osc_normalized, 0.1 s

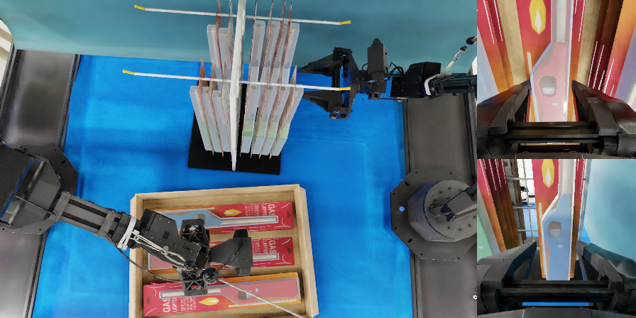R 255 -141 149, 2 100 -4, 100 -2 0, 50. L -128 71 20, 0 -2 -100, -99 -13 0, 49. Camera -141 -16 916, 27 1 -96, 6 -100 1

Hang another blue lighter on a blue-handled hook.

[0.000, 0.000, 0.000, 0.000, 0.000, 0.000, -0.43, -0.004, 0.003, 0.067, 0.000, 0.000, 0.000, -0.42]
